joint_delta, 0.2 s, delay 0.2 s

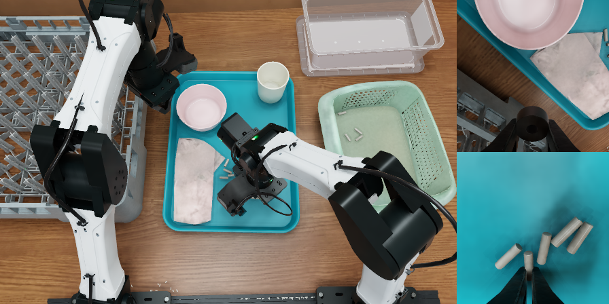R joints 41 109 65 -46 0 -90, 252 -40 16, 0 0 -100, 77 64 0, 4. L joints -10 128 125 -94 7 35, 392 157 158, -13 -11 -99, -70 -70 17, 21. Camera 9 19 868, 36 1 -93, -2 -100 -1

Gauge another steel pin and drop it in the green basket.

R500440507486499515496 L500500500500500500479
